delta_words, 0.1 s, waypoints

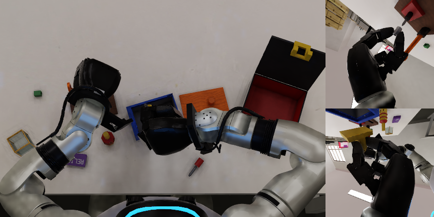R -25 769 262, -36 51 78, -78 30 -55, 11, tips 6 76 128, 5 95 125, -40 44 61. L -166 809 349, -38 89 27, -51 4 -86, 12, tips -1 -78 128, -1 -93 130, -41 -42 56. Camera 874, -1 94 34, 100 1 0

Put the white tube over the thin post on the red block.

R right 0 tipaway 0 close 11t500499500i500501500 L right 1 down 7 near 2 tipnear 1 close 12t500500500i500500500
